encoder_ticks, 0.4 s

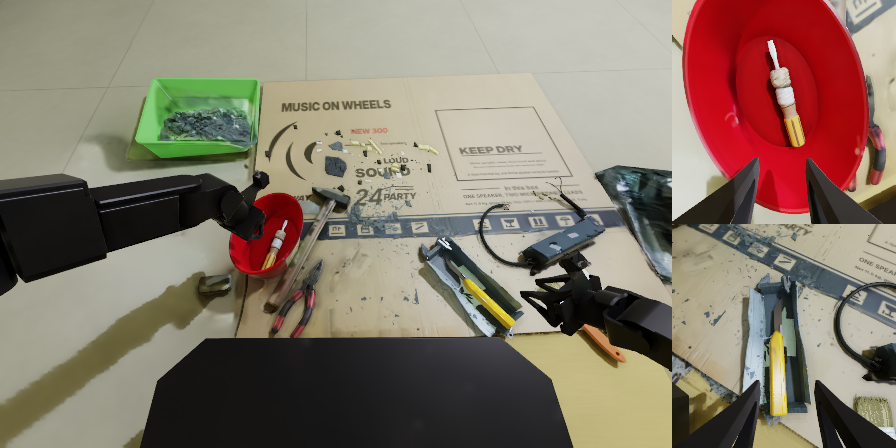R joints 19 44 3 -86 -29 30 19, 402 -369 173, 56 36 -75, 54 -84 1, 43. L joints 50 -37 -90 71 73 6 -47, 552 218 154, 10 -15 -98, -53 -84 7, 36. Torso joints 327. Base. Camera 218 25 757, 50 0 -86, 0 -100 -1
2263,2551,2086,1075,1720,2391,2269,43,2614,1628,1018,2858,2884,2116,1512,36,327,0,0,2048

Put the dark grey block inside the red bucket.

2263,2551,2086,1075,1720,2391,2269,44,2629,1518,942,2850,2702,1794,1701,77,327,0,0,2049
